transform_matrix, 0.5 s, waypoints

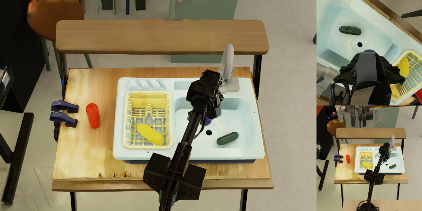R 364 -123 102, 1 -2 -100, -56 83 -2, 32. Camera -174 8 939, 56 -2 -83, 1 -100 2
matrix: -0.830 -0.558 0.010 0.364 -0.558 0.829 -0.015 -0.123 0.000 -0.018 -1.000 0.102; gripper: 0.032

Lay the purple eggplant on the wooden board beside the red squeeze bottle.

matrix: -0.435 -0.900 -0.017 0.340 -0.899 0.436 -0.043 0.061 0.046 -0.004 -0.999 0.098; gripper: 0.000
